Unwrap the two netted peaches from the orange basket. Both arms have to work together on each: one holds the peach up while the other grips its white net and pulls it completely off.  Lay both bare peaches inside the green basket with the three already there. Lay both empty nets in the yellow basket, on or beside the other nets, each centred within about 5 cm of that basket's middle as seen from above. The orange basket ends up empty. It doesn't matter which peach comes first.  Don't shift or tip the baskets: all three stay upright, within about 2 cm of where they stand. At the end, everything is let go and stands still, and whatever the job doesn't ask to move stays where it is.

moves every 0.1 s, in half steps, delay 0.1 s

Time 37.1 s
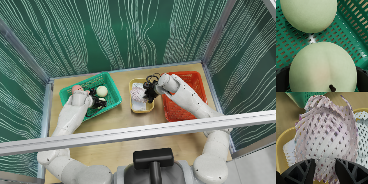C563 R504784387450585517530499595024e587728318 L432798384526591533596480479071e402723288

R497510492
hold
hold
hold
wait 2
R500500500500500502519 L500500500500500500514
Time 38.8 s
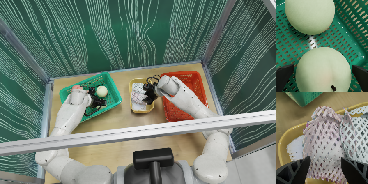C563 R504779385450585515530501595041e588729317 L431790383527591533595479479078e400717287

R520422502 L473394505
R520422500 L473394505
R514452504 L479436504
R507480505 L487476505
L498502498
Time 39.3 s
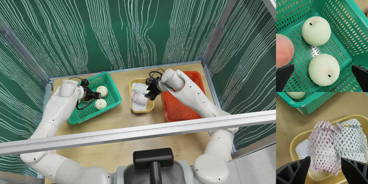C563 R507766385449585516530500595041e591724319 L427772384526591533596480479078e395702287

hold
hold
hold
hold
hold
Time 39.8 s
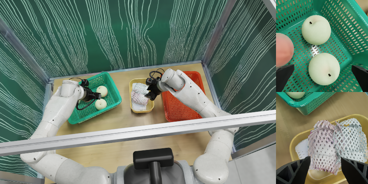C563 R507766385449585516530500595041e591724319 L427772384526591533596480479078e395702287

hold
hold
hold
hold
hold
